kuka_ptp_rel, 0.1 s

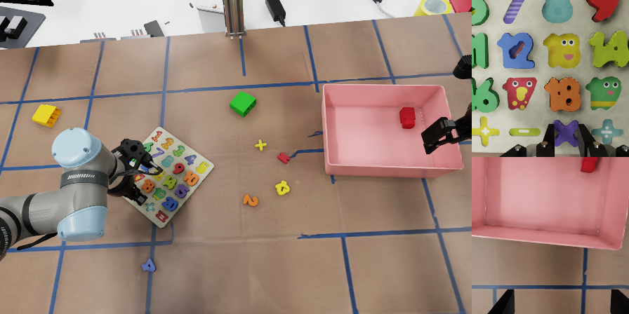R joints 67 -101 114 -104 -90 -23, 427 -410 251, 0 0 -100, 0 -100 0, 87. L joints -83 -103 -131 -35 90 45, 438 290 20, 0 0 -100, -63 -78 0, 24. Camera 186 -21 808, 41 4 -91, -4 -100 -6

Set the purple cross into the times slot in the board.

R: GRIP(87.6)
L: GRIP(37.9)
